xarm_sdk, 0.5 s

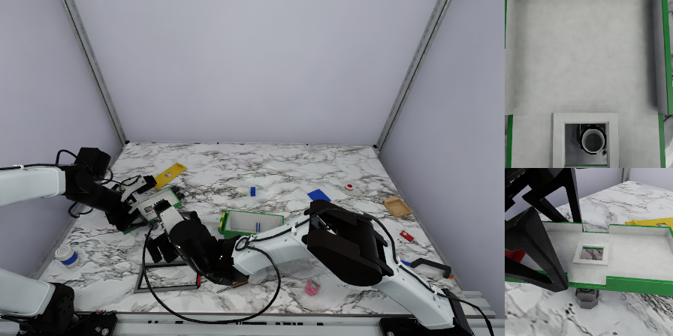R 225 228 96, 66 71 -24, 73 -68 -1, 95. L 283 322 78, 33 -39 -86, -78 -62 -2, 84. Camera -175 -1 643, 76 0 -65, 1 -100 1
right.set_servo_cartesian([224.8, 227.8, 95.8, -177.2, -76.3, 44.1])
right.set_gripper_position(850)
left.set_servo_cartesian([283.0, 322.5, 78.5, -178.6, -30.8, -52.4])
left.set_gripper_position(750)

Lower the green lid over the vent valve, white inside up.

right.set_servo_cartesian([224.6, 227.9, 95.8, -177.2, -76.2, 44.1])
left.set_servo_cartesian([276.4, 323.9, 56.3, -179.8, -30.0, -51.8])
left.set_gripper_position(380)
